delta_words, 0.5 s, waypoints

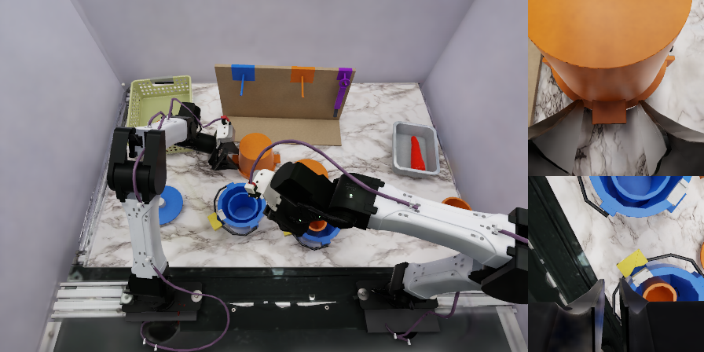R 47 665 248, -51 83 22, 40 1 92, 15. L -91 811 523, 90 43 0, 1 -1 -100, 57. Camera 852, 0 87 49, 100 0 0

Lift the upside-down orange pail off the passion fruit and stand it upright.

R left 1 up 1 tipaway 0 close 1 L tipaway 0 close 40
